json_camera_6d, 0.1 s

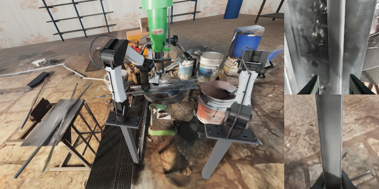R 879 -135 867, 90 41 10, -27 75 -61, 13. L 28 -44 921, 9 62 78, 9 78 -62, 35. Camera 569, -12 -78 -62
{"right": {"position": [0.879, -0.135, 0.867], "rotation": [0.327, -0.522, -0.788, -0.274, 0.745, -0.608], "gripper": 0.013}, "left": {"position": [0.028, -0.044, 0.921], "rotation": [0.992, -0.124, -0.011, 0.090, 0.777, -0.623], "gripper": 0.035}}

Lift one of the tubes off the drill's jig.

{"right": {"position": [0.883, -0.112, 0.889], "rotation": [0.354, -0.502, -0.789, -0.271, 0.752, -0.601], "gripper": 0.000}, "left": {"position": [0.029, -0.037, 0.928], "rotation": [0.993, -0.120, -0.014, 0.084, 0.773, -0.628], "gripper": 0.035}}
